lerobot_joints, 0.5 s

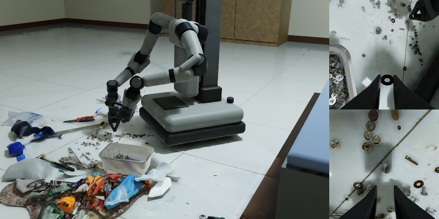R joints -18 21 -42 -77 -81 -42 -62, 443 -70 48, 0 1 -100, 20 98 1, 22. L joints -19 59 -27 -105 38 53 -50, 456 206 210, 1 -61 -79, -64 -61 46, 16. Torso joints 31. Base. Camera 882 1847 879, -34 -87 -34, -93 36 0
{"right_j1.pos": -17.8, "right_j2.pos": 21.4, "right_j3.pos": -42.1, "right_j4.pos": -77.3, "right_j5.pos": -81.2, "right_j6.pos": -42.0, "right_j7.pos": -62.0, "right_grip.pos": 24, "left_j1.pos": -18.9, "left_j2.pos": 59.2, "left_j3.pos": -27.4, "left_j4.pos": -105.3, "left_j5.pos": 37.6, "left_j6.pos": 52.6, "left_j7.pos": -49.7, "left_grip.pos": 18, "t1.pos": 31.3, "forward.pos": 0.0, "left.pos": 0.0, "turn_left.pos": 0.0}

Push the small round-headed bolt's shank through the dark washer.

{"right_j1.pos": -17.1, "right_j2.pos": 20.6, "right_j3.pos": -41.3, "right_j4.pos": -76.7, "right_j5.pos": -82.4, "right_j6.pos": -42.6, "right_j7.pos": -61.6, "right_grip.pos": 25, "left_j1.pos": -18.3, "left_j2.pos": 58.5, "left_j3.pos": -27.3, "left_j4.pos": -105.2, "left_j5.pos": 36.7, "left_j6.pos": 52.6, "left_j7.pos": -49.7, "left_grip.pos": 11, "t1.pos": 31.3, "forward.pos": 0.0, "left.pos": 0.0, "turn_left.pos": 0.0}
